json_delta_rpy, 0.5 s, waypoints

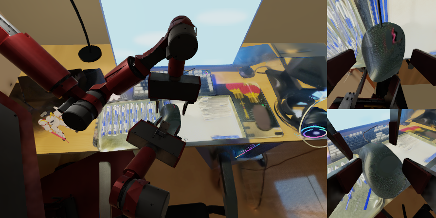R 417 34 102, 69 49 -53, 56 -83 -4, 67. L 453 83 104, -11 -18 -98, 85 -53 0, 92. Camera 274 -154 614, 27 43 -86, 88 -47 4

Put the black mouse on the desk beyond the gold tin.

{"right": {"position": {"x": 0.0, "y": 0.1, "z": 0.1}, "grip": 0.28}, "left": {"position": {"x": -1.3, "y": -2.6, "z": -10.6}, "rotation": {"roll": -0.1, "pitch": 0.1, "yaw": -0.3}}}
